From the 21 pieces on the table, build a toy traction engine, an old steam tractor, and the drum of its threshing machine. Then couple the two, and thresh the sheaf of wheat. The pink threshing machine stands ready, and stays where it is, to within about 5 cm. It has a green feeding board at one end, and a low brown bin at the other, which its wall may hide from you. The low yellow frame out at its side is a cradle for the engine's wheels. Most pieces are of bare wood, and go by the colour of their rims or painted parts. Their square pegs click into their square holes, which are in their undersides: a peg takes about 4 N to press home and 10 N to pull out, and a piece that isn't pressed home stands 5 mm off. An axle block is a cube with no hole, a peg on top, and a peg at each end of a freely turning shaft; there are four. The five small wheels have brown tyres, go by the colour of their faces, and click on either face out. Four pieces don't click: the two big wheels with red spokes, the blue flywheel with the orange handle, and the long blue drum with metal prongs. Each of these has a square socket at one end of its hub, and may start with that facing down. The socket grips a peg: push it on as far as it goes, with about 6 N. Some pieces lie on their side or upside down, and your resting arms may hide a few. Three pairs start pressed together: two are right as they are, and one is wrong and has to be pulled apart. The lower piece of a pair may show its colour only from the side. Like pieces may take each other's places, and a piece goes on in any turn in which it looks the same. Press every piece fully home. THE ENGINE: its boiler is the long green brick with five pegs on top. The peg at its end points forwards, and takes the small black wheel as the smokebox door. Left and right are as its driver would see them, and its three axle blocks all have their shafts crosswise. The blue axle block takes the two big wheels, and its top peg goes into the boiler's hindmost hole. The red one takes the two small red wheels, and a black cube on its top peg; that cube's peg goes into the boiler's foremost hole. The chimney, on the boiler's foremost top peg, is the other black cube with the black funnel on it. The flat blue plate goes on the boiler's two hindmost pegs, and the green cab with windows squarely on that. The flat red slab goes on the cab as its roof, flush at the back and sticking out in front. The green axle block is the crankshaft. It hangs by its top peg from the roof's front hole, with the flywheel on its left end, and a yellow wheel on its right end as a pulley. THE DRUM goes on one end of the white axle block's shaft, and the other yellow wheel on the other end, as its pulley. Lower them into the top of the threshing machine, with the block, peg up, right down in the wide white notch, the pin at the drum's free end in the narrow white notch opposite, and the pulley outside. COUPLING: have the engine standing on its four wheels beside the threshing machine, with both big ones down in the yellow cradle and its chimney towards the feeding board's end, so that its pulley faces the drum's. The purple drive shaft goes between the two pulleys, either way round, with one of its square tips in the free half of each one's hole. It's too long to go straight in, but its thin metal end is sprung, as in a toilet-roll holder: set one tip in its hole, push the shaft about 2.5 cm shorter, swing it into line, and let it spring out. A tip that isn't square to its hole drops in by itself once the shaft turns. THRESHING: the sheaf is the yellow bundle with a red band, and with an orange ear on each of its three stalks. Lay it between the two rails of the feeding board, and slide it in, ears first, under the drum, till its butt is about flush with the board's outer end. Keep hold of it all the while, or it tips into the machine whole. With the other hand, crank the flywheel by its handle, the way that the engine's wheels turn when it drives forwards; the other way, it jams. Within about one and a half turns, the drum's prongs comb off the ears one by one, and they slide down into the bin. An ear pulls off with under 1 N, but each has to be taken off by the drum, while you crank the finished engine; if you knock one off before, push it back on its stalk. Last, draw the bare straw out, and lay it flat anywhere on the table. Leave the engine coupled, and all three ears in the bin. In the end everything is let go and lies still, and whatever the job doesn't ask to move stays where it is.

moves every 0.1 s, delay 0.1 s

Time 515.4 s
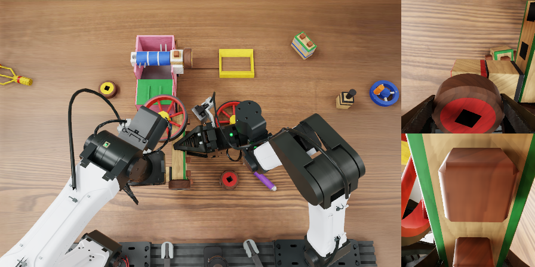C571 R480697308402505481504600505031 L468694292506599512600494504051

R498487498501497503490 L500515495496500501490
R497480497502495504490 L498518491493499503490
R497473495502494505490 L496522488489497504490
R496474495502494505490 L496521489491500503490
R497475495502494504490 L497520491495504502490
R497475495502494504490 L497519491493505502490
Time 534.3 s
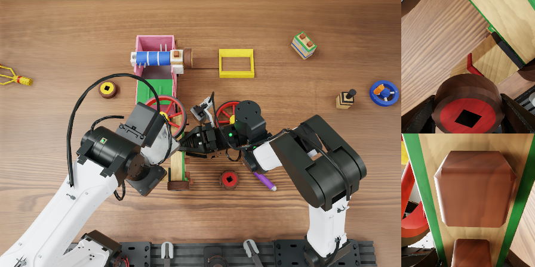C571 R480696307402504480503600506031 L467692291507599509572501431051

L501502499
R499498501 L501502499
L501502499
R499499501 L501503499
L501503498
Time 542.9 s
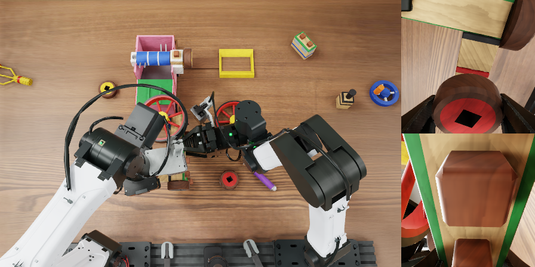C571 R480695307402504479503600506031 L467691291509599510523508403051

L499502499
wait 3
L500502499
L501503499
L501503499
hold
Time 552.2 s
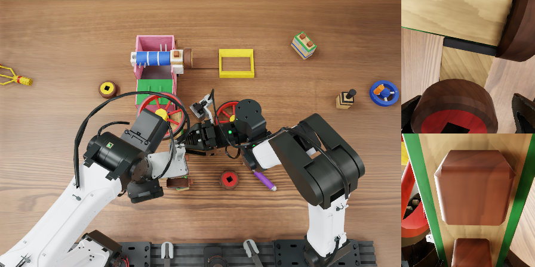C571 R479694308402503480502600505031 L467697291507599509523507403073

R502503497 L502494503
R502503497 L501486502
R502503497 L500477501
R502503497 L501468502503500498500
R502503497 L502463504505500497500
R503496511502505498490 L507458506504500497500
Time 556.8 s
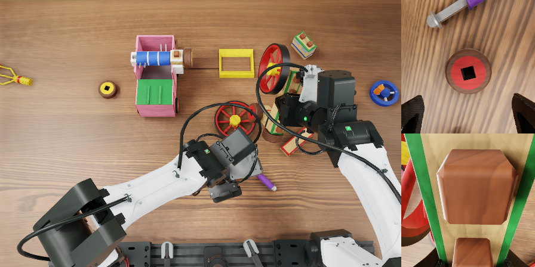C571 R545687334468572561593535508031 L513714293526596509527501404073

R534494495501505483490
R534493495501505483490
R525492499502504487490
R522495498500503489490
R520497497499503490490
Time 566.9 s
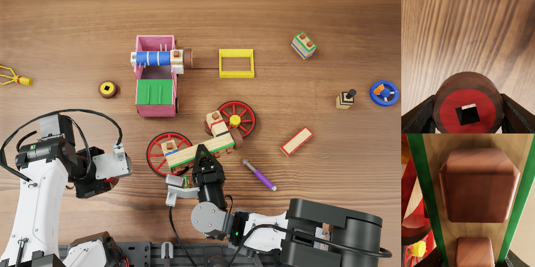C571 R497693309479514597504401515031 L441709292527596508525501403051

R516509495500503495490
R515509495500503495490
R515509495500503495490
R512506496500502496490
R507503498
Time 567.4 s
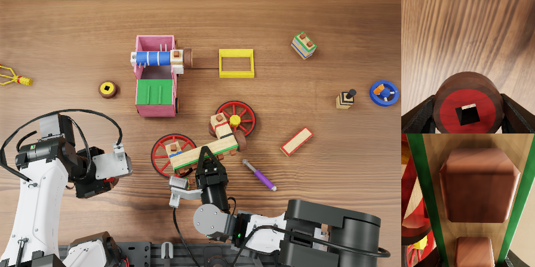C571 R500695308481514597501401515031 L441709292527596508525501403051

R503501499
hold
hold
hold
L508485516499499500490
L517470533498498501490
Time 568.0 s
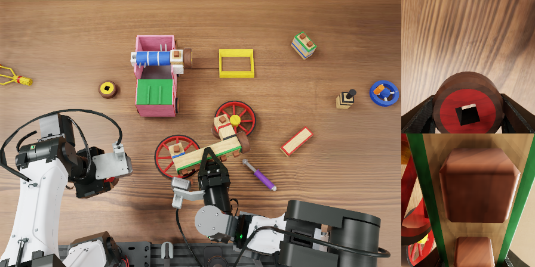C571 R501695307483515597500401515031 L441709292527596507525500403051

L526458550500497501490
L531455555501494502490
L538458549499492502490
L543460546499491502490
L541467538499491502490
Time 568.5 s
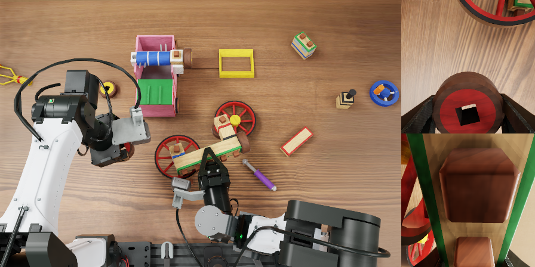C571 R501695307483515597499401515031 L454694308527596503525496403051

L537473531500492501490
L535477526500493502490
L525483520501494502490
L528485517501495502490
L532484515500495502490
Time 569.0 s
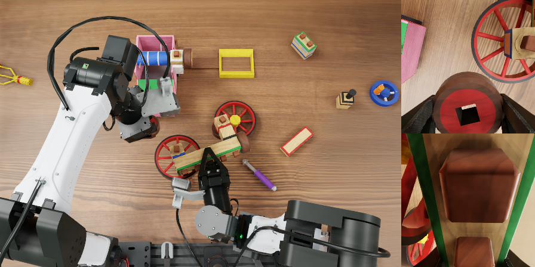C571 R501695307483515597499401515031 L469684317526596503531494405051

L540482518501496501490
L530487515501496501490
L531489512501495501490
L535489509501495501490
L539489509501496501490
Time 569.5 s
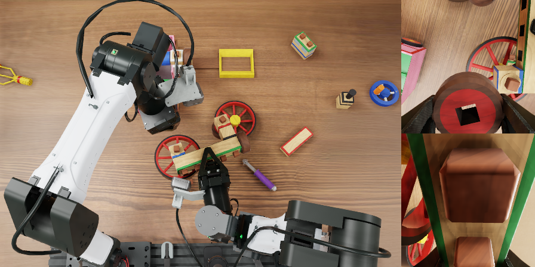C571 R501695307483515597500401515031 L482679319526597501534492406051

L533490508501496501490
L526498507502496501490
L521504506502497501490
L518508505502498501490
L515510506
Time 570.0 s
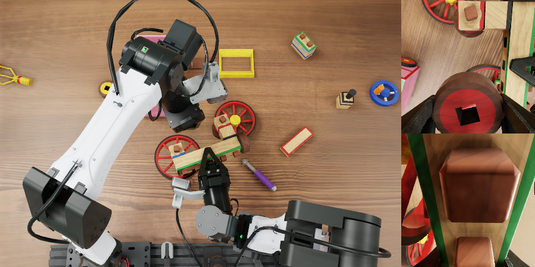C571 R501695307483515597500401515031 L493678319527596501537491408051

L512511504
L510513502
L510513501500499503490
L510513501
L510513501
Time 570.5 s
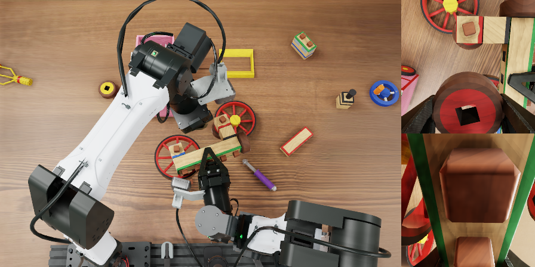C571 R501695307483515597500401515031 L496679320528596503538492408051

L508512502
L506510503
L504509503
L504508503
L504508503
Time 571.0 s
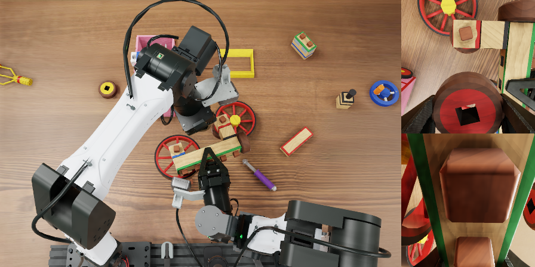C571 R501695307483515597500401515031 L498680319527596503539492408051

L504508503
L502506502
L501504502
hold
hold
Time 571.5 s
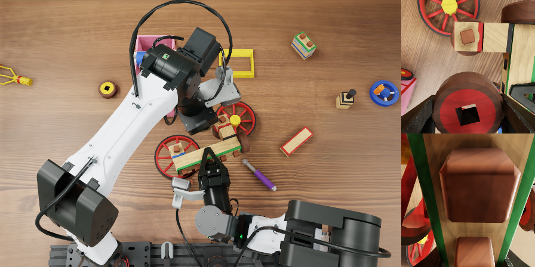C571 R501695307482515597500401515031 L499682320525597503539493408051

hold
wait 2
L506503502499500499490
L512505504
L517506506499501499490
L520503508
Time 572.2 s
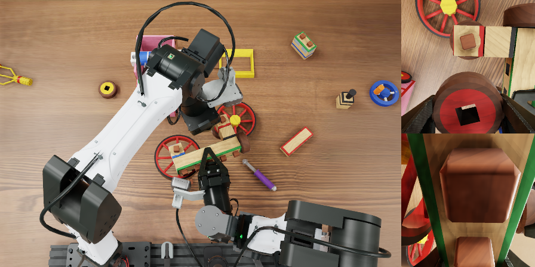C571 R501695307482515597500401515031 L500685320524597501539492408051

L521497510501501496490
L520494511502500496490
L516492509502500496490
L515491508501500496490
L514491508501500496490
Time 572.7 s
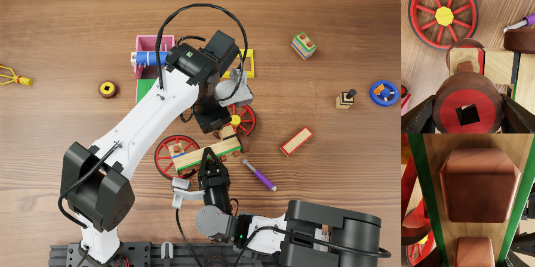C571 R501695307482515597500401515031 L506689322523597499538491408051

L514491507501500496490
L513492504500501496490
L511492503501501496490
L508492502501500496490
L507491501501500496490
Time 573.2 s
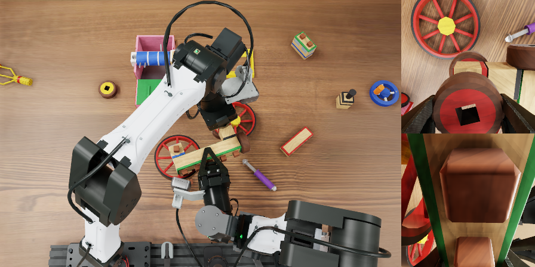C571 R501695307482515597500401515031 L509690324524597500537491408051

L506492501501500496490
L506493501501500496490
L505494501501500496490
L505494499500501496490
L504495498499501497490
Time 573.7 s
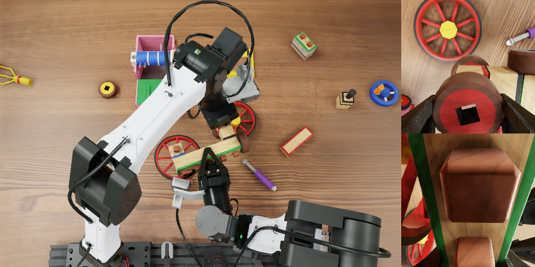C571 R501695307482515597500401515031 L510690325525597501538492408051

L503495498499501497490
L503496498499501497490
L503496497499500497490
L503497498
L502497498
L502498498
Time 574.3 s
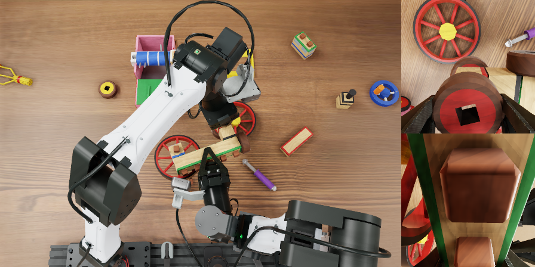C571 R501695307482515597500401515031 L510689325526597501538491408051

L502498498
L501498497
L501497497
L501497497
L501496498
L501496499
L500497499
L500497500
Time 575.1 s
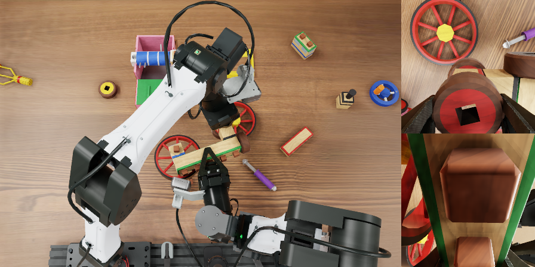C571 R501695307482515597500401515031 L511690324527596500537490408051

L500497500
L500496500
L500496500
L500496500
L500497500
L500497501
L500498501
L500499501
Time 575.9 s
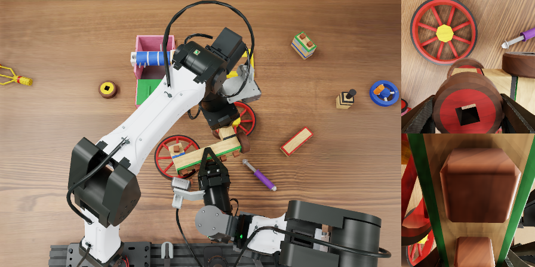C571 R501695307482515597500401515031 L511689324527596500537490408051

hold
L498501502
L497502503
L497502502
L498503501
L499503500
L498504500
L498505500
L498505499
L499504499
L499504499
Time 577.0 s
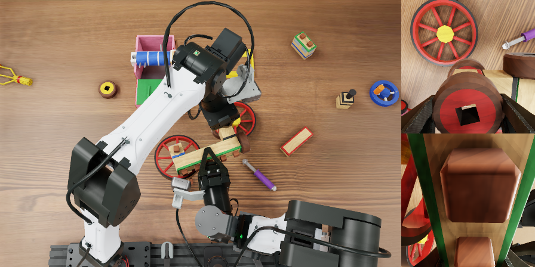C571 R501695307482515597500401515031 L511690324527596500537490408051

L499504500
L498504500
L498504500
L499504499
L499504499
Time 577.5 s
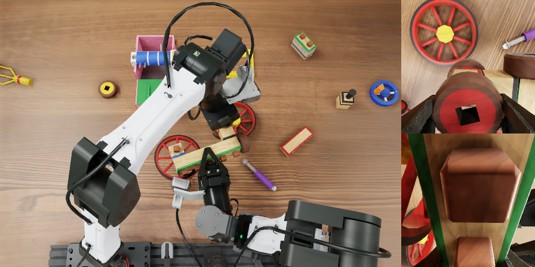C571 R501695307482515597500401515031 L511690324527596500537490408051

L499503499
L499503499
L499504499
L499505499
L499505499
